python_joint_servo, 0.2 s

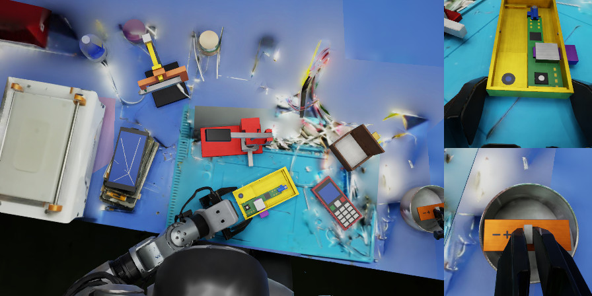R joints 8 -55 -38 31 11 17 71, 154 -443 76, 56 13 -82, 21 -98 -1, 7. L joints -6 36 -51 -22 -11 20 -5, 153 -38 11, 40 -77 -50, -88 -47 1, 68. Camera 159 8 873, 14 0 -99, 4 -100 1
right.servo_j([0.140, -0.961, -0.668, 0.544, 0.186, 0.295, 1.242])
right.gripper.move(0.007)
left.servo_j([-0.097, 0.627, -0.892, -0.388, -0.195, 0.343, -0.084])
left.gripper.move(0.068)

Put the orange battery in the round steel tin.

right.servo_j([0.107, -0.956, -0.650, 0.602, 0.176, 0.247, 1.235])
right.gripper.move(0.000)
left.gripper.move(0.052)
